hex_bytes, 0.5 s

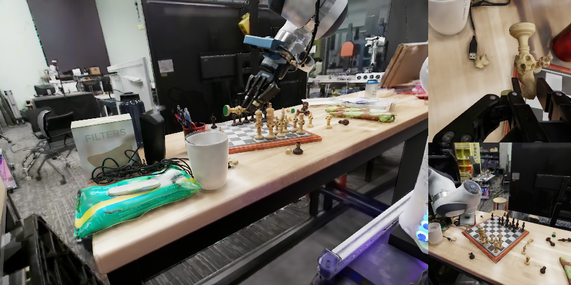R 93 111 635, -60 80 -4, -34 -21 92, 25. Camera 266, -3 32 95, 100 8 0

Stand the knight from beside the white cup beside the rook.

79189C62183192D39CFFF
